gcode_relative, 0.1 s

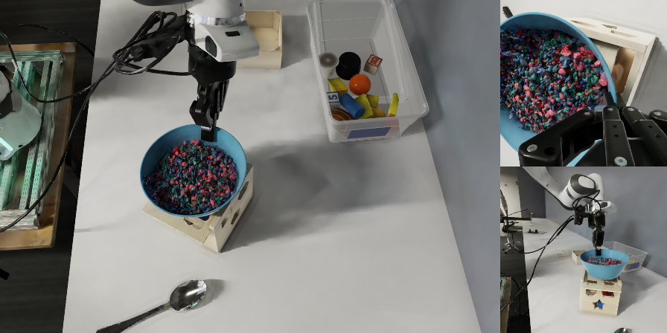R 488 -219 198, -12 -42 -90, 31 84 -44, 4. Camera 530 -640 884, 3 46 -89, 100 -7 0

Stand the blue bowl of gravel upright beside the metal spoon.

G91 G1 X0.0 Y-0.2 Z2.6 A0.0 B0.0 C0.0 S0.0
